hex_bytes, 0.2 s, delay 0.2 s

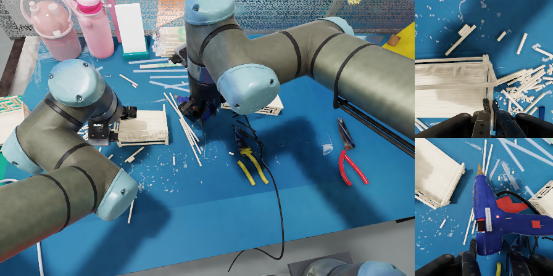R 53 598 357, 8 100 -1, 79 -5 61, 33. L -177 678 386, -2 94 34, -100 0 -5, 5. Camera 745, 8 89 44, 100 -9 0

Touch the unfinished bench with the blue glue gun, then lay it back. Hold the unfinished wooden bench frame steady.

8C193786D791889AE4FFF800800800800800800FEF
